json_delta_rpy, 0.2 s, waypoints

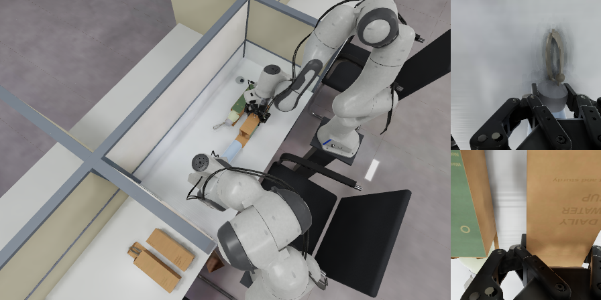R 400 -235 47, 1 24 -97, -100 6 1, 67. L 428 117 29, -2 -20 -98, 100 -7 -1, 40. Camera 223 363 1166, 19 -31 -93, -86 -52 0

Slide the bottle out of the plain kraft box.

{"right": {"position": {"x": 1.7, "y": 1.0, "z": -6.0}, "rotation": {"roll": -0.1, "pitch": -0.3, "yaw": 0.0}}, "left": {"position": {"x": -4.5, "y": 11.3, "z": 4.0}, "rotation": {"roll": 0.1, "pitch": -0.3, "yaw": 0.2}, "grip": 0.00}}
